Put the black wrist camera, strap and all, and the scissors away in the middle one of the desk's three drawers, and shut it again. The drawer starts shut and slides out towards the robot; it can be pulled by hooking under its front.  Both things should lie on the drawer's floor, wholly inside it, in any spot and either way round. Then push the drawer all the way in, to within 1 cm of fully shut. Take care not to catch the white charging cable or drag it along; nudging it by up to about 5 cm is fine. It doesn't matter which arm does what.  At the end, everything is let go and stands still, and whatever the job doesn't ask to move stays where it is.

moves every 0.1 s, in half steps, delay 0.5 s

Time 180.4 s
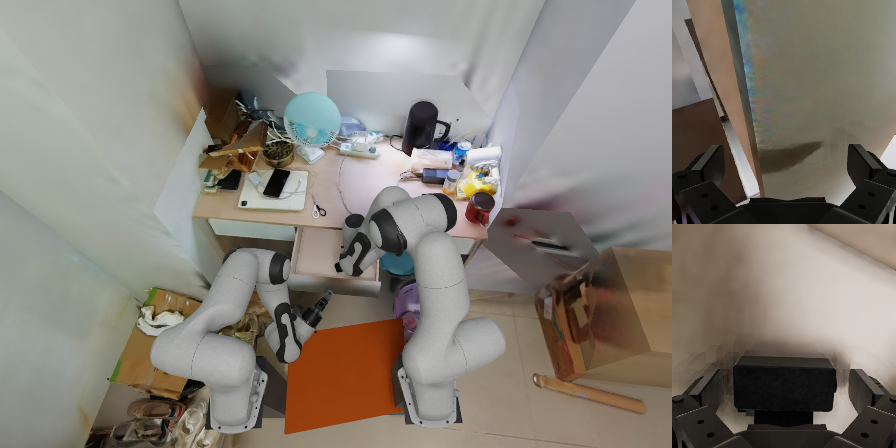C557 R507832419501600500533500406085e540674369 L487832390562463569495410456085e428745375

R505364482495494502500
R499354490494488503500
R482372511495472502500
R473394528497458501500
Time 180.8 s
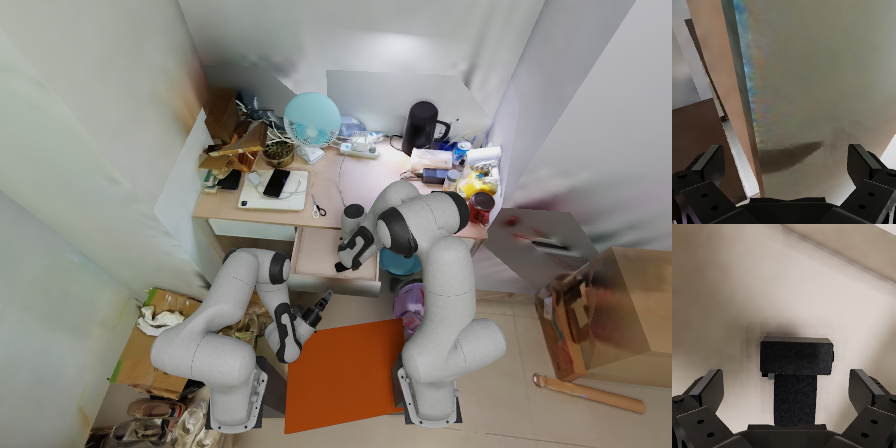C557 R506815421501600502533502406085e543664362 L487832390562463569495410456085e428745375

R460432542497450501496
R450464552496446503500
R446484559495444502493
R444494567495442502500
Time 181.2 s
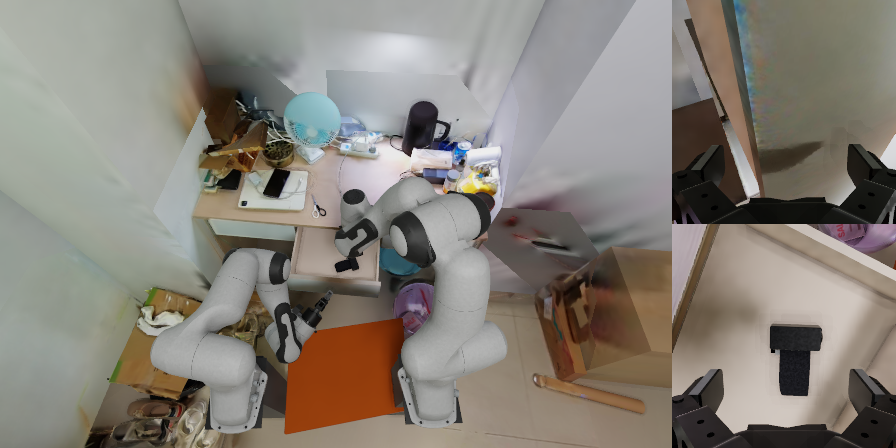C557 R506796422501600502535502406085e548652352 L487832390562463569495410456085e428745375

R444500572496442500500
R444502576496442500500
R445500577496442500500
R444498579496442500500
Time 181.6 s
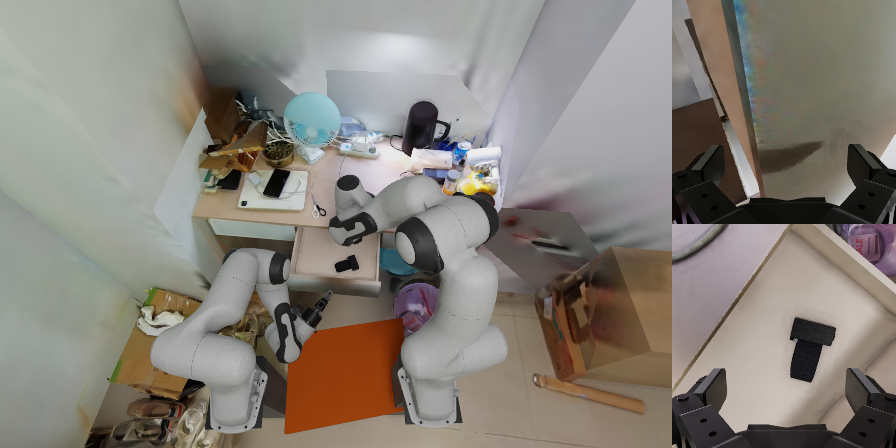C557 R501784427502600505556503417081e549649347 L487832390562463569495410456085e428745375

R444496579497442501494
R443494578497440501494
R444494576497440501493
R444492576497440501500
